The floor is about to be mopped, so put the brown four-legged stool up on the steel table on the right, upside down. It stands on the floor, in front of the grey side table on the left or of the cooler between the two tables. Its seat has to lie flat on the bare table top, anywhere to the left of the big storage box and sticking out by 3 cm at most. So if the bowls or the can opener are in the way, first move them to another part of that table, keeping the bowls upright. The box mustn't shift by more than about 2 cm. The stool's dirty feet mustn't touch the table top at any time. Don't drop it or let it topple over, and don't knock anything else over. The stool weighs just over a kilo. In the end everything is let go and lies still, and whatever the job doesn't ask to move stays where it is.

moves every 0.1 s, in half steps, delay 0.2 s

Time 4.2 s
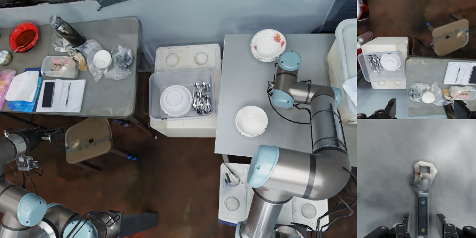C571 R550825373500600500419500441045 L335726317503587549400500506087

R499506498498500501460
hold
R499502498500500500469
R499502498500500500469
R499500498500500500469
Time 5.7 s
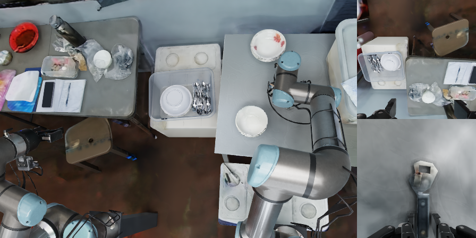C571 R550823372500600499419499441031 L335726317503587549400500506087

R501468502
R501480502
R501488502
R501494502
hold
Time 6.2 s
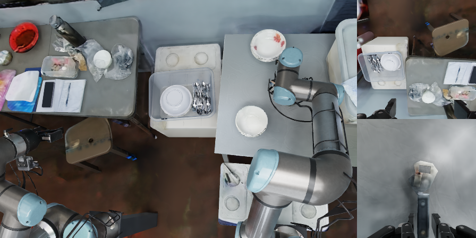C571 R550818372500600499419499441031 L335726317503587549400500506087

hold
R500506500
R500506500
R500506500
R499506498
R499506498
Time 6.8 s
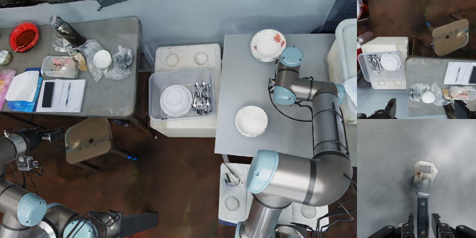C571 R550817373500600500419500441031 L335726317503587549400500506087

R499504498
hold
hold
hold
hold
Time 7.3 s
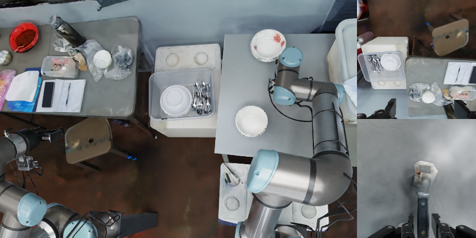C571 R550818372500600500419500441031 L335726317503587549400500506087

R505500488
R521500458
R542504415
R563504367502502499474
R572510325502500499480
R571516294502500499486
R500500500500500500493
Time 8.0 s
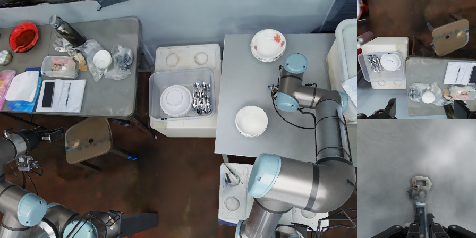C571 R556819358500600499419499441004 L335726317503587549400500506087

R500500500
R487496539
R489498528
R495500512
R498500507
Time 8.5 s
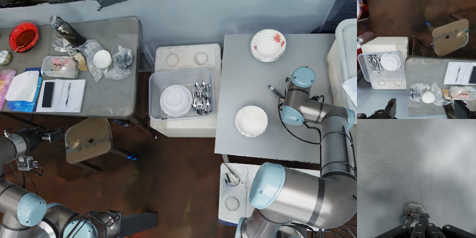C571 R558820354500600499419499441000 L335726317503587549400500506087

hold
hold
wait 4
R496498509500500500540
R492498521500498500540
R486500531500498500540
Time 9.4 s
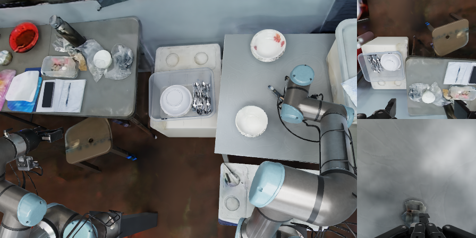C571 R557820355500600499419499441000 L335726317503587549400500506087

R482500537500498500540
R480500539500498500534
R480500539500498500518
R482500537500498500509
R487500527500498500509
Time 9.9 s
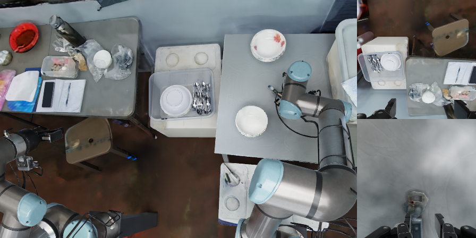C571 R555819361500600499420499440044 L335726317503587549400500506087

R486500525
R488500522
R488500522
R488502522
R490502522
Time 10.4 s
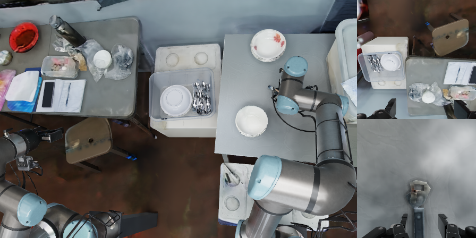C571 R553819364500600500420500440050 L335726317503587549400500506087

R491502519
R491500519
R492500517
R492500515
R493500512
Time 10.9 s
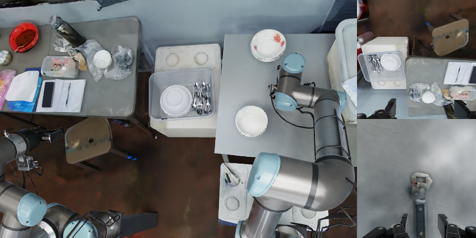C571 R552819368500600500420500440050 L335726317503587549400500506087

R495500510
R495500510
R495500510
R496500507
R496502507500498500500
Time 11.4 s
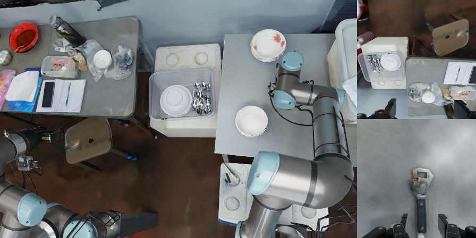C571 R551819369500600500420500440050 L335726317503587549400500506087

R496502507
R496502507
R496500507
R496500507
R496500507
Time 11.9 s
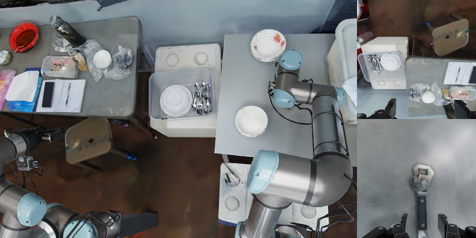C571 R550819371500600500421500439050 L335726317503587549400500506087

R496500507
R495500506
R497500505
R497500503
R499502502
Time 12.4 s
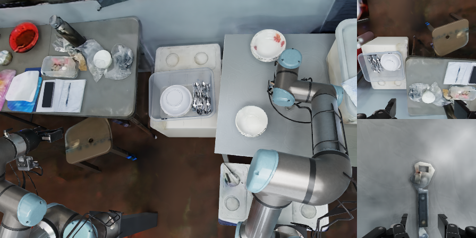C571 R549819372500600500421500439050 L335726317503587549400500506087

hold
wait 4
R500506494500498500495
R502512487502496499495
R502524487502496499495
R503532489
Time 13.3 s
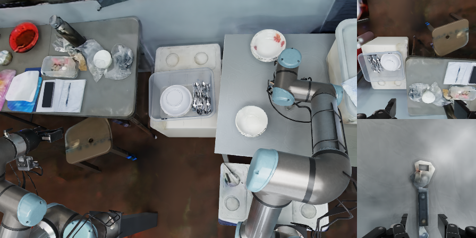C571 R549820372500600500421500438047 L335726317503587549400500506087

R502534493
R503538497
R503532497
R503526497
R504520499
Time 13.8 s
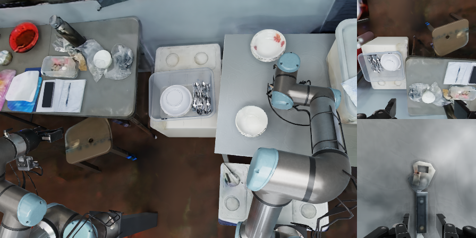C571 R549825371500600500422500437044 L335726317503587549400500506087

R502514499500500500460
R502508499500500500460
R502504499500500500460
hold
R502502499500500500469
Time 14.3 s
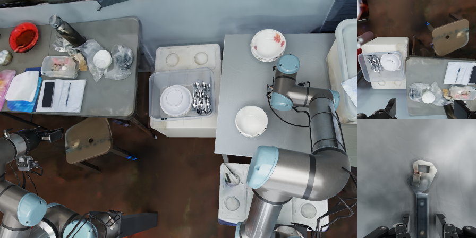C571 R549827371500600500422500437031 L335726317503587549400500506087

R502502499500500500469
R501502498500500500469
hold
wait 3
R501490498
R501478498
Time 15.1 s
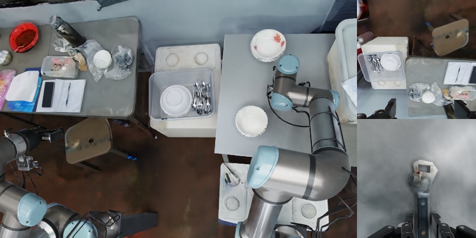C571 R549827371500600501422501437031 L335726317503587549400500506087

R501454498
R502432499
R501436504
R501450502
R501468502
R501480502
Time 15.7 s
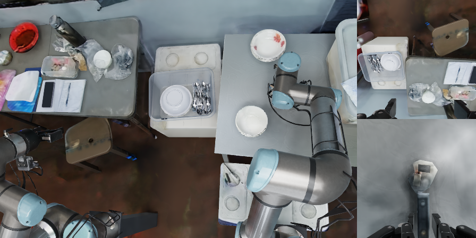C571 R549821370500600500422500437031 L335726317503587549400500506087

R501486502
R501490502
R501492502
R501494502
hold
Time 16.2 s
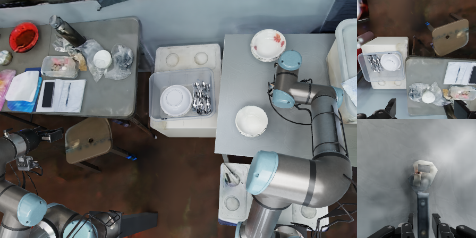C571 R549819370500600500422500437031 L335726317503587549400500506087

hold
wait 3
R507504488
R522506460
R542508417498502501490
R560510370498504501490
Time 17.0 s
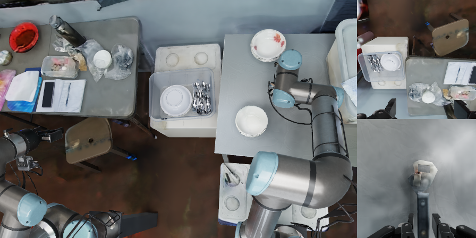C571 R550818370500600500422500437031 L335726317503587549400500506087

R570516327
R571520300500506500490
R561524290500506500490
R547526305500506500490
R529522343
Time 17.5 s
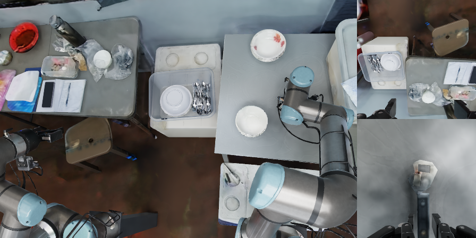C571 R560821345500600500420500439031 L335726317503587549400500506087

R517516395
R509510437
R503506468
R501504483
R500502492
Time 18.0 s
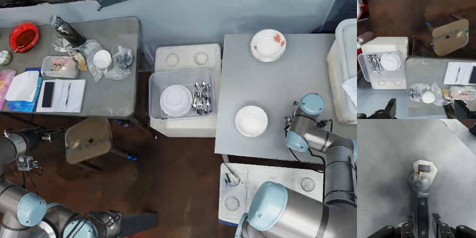C571 R563823329500600500419500441031 L335726317503587549400500506087

R499502496
hold
hold
hold
hold
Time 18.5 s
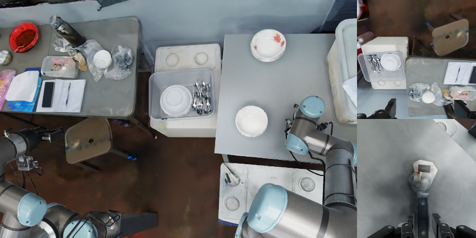C571 R563823328500600500419500441031 L335726317503587549400500506087

R501510502
R501522502
R501524502
R500522500
R499516498500500500514
R499510498500500500514
R499508498500500500514
R499506498500500500514
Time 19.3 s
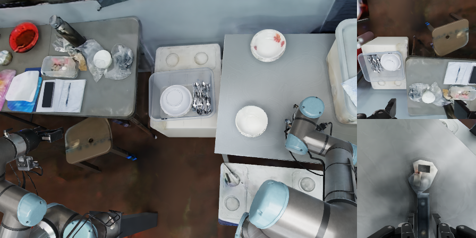C571 R563826328500600500419500441031 L335726317503587549400500506087

R499504498500500500510
hold
hold
hold
hold
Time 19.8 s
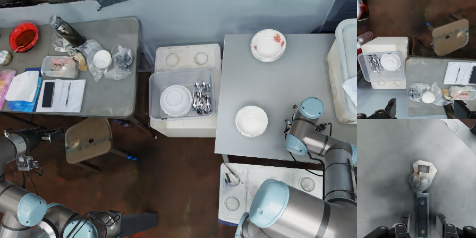C571 R563826328500600500419500441045 L335726317503587549400500506087

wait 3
R500468500
R500438500
R501406502500500500507
R501384502500500500507
R501370502500500500507
R501364502500500500507
R500360500
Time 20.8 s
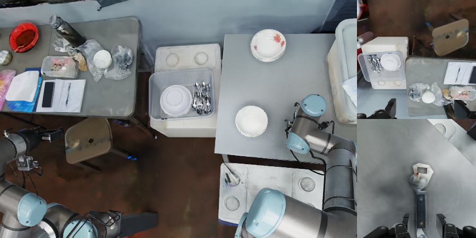C571 R563813328500600500419500441051 L335726317503587549400500506087

R500360500
R500392500
R500424500
R500456500
R500476500
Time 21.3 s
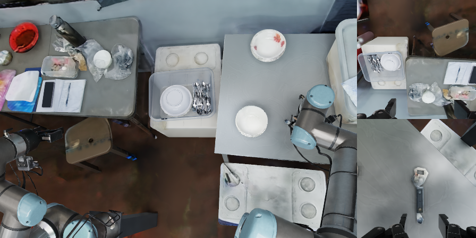C571 R563796328500600500419500441052 L335726317503587549400500506087

R500488500
R501492502
R501496502
hold
hold
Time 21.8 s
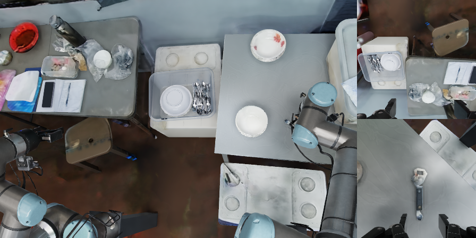C571 R563794328500600500419500441052 L335726317503587549400500506087

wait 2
R475504501501492498500
R412508499508472491500
R326516489516444485500
R247520468527418478500
R280516467523430481500
R258516442527420479500
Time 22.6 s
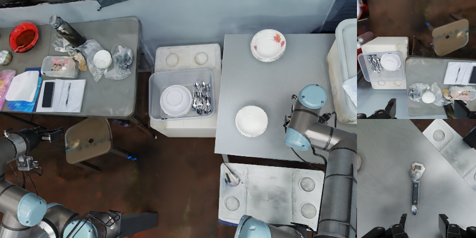C571 R551795328504600504429506430052 L335726317503587549400500506087

R270514426528422481500
R301512427525432486500
R357508440520450490500
R411506459513468494500
R453504476507482496500
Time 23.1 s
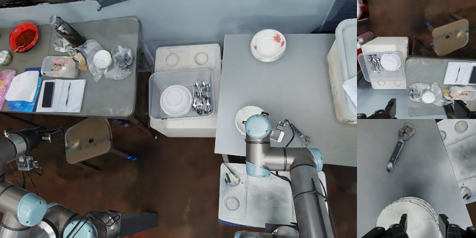C571 R517797320509597521462523410052 L335726317503587549400500506087

R478502488504492499500
R490502493
R494502495
R497502497
hold
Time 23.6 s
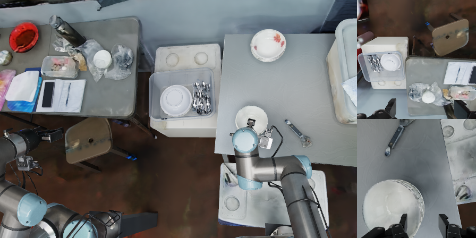C571 R511797317508597525469526409052 L335726317503587549400500506087

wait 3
R501512504
R502522508
R503534512
R503542512
R503536510
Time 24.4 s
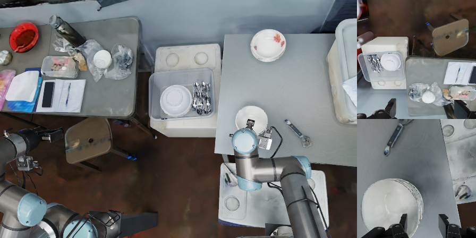C571 R511798317508597525469526409052 L335726317503587549400500506087

R505538509
R505540509
R505542511
R505544511
R505544511
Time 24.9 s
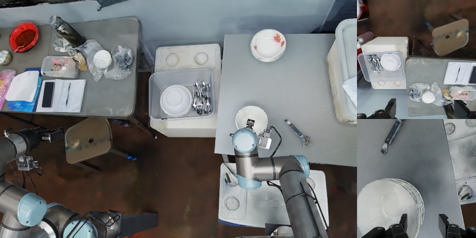C571 R511805319508597525469526409052 L335726317503587549400500506087

R505542511
R505534509
R504526507
R504520505
R503514503498500499460
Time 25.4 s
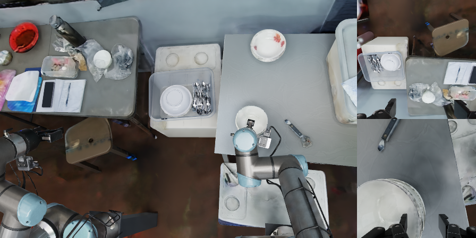C571 R512810320508597525469526409052 L335726317503587549400500506087

R502510501498500499460
R502506501499500498460
hold
R501502502500500500464
R500500500500500500480
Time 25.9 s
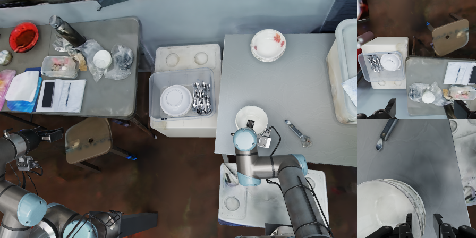C571 R512811320508597524469526409016 L335726317503587549400500506087

R500502500500500500488
R500500500500500500488
R500500500500500500488
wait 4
R500488500
R500476500
R500454500
R500432500
R499438502
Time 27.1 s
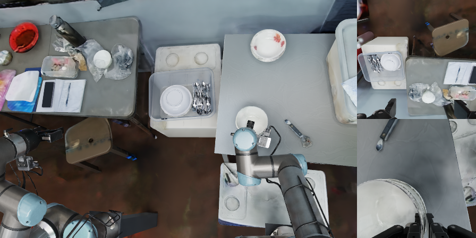C571 R512811320509597524469525408012 L335726317503587549400500506087

R499452502
R499468502
R501480502
R501488502
R501492502
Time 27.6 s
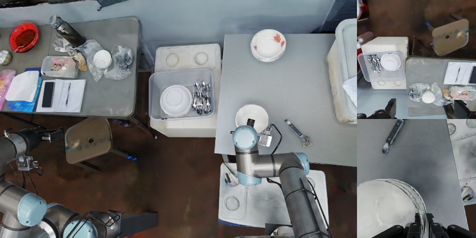C571 R512804320508597524469525408012 L335726317503587549400500506087

R501496502
hold
hold
hold
hold
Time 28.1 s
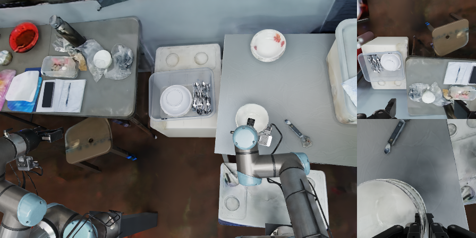C571 R512803320508597525469526409012 L335726317503587549400500506087

R526502524500508500490
R595506574498530501490
R693514633498558501490
R682512622500556500490
R756524642500574500490
R701520602500556500490
R740526601500564500490
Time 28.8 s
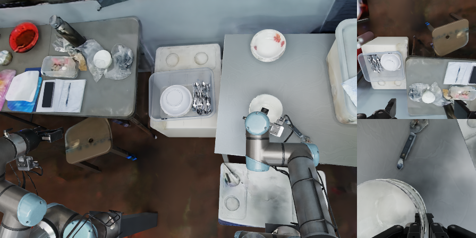C571 R535804336514597522448526419012 L335726317503587549400500506087

R717526580500556500490
R668522555500542500490
R614516533500528500490
R563510517498516501490
R531506507498508501490
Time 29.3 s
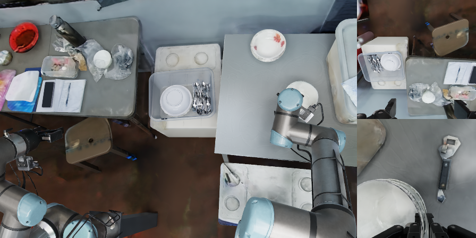C571 R563807347519597518429526434012 L335726317503587549400500506087

R516504504
R506504500
hold
R495500497
R493500498
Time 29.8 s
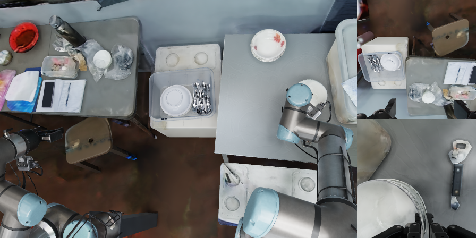C571 R566808348519597517427525437012 L335726317503587549400500506087

R493498498
R494498500
R491508498
R489518497502496499490
R491520498
R496520499
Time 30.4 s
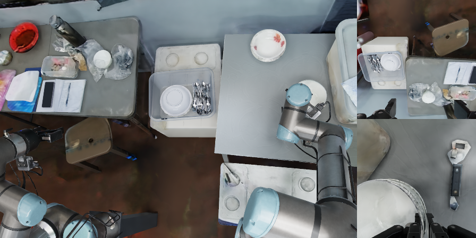C571 R565809348519597517427525436012 L335726317503587549400500506087

R498516501500498500540
R500512500500500500540
R501508502500500500540
R501504502500500500540
R500506500500500500528
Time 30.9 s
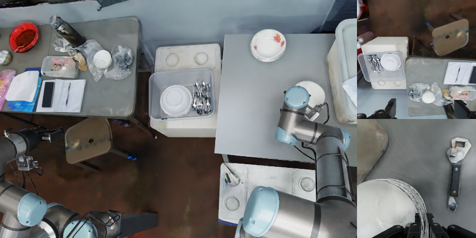C571 R565810348519597518428526435032 L335726317503587549400500506087

R499506498500500500512
R499504498
R501504498
hold
hold
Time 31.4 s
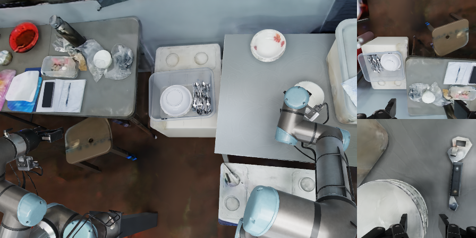C571 R564811348519596518428526435052 L335726317503587549400500506087

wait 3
R495474497
R490450493
R484426488
R482410487
R485416490
R488426493
